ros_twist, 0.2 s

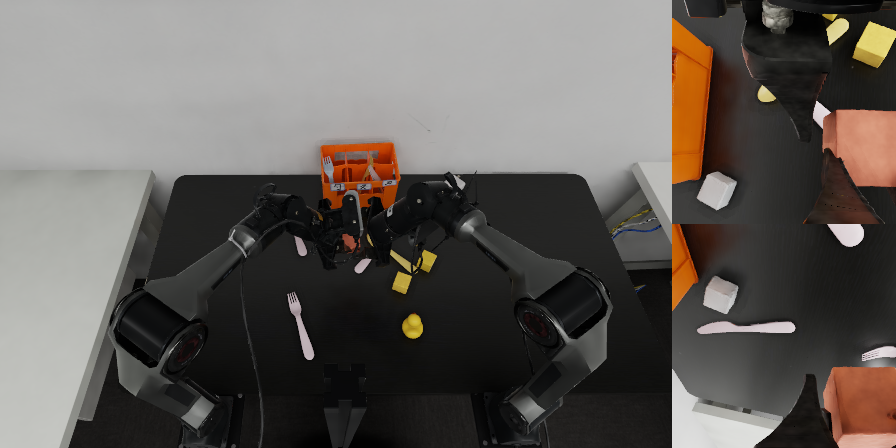R 314 -5 162, 12 51 -85, -98 -8 -19, 58. L 312 27 167, 20 -48 -85, -98 -7 -19, 29. Camera -97 46 880, 54 0 -84, -1 -100 0

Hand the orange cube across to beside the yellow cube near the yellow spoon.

right_twist: {linear: {x: 0.000, y: 0.000, z: -0.002}, angular: {x: 0.00, y: -0.04, z: 0.00}}
right_gripper: {position: 0.015}
left_twist: {linear: {x: 0.000, y: 0.000, z: 0.000}, angular: {x: 0.00, y: 0.00, z: 0.00}}
left_gripper: {position: 0.000}
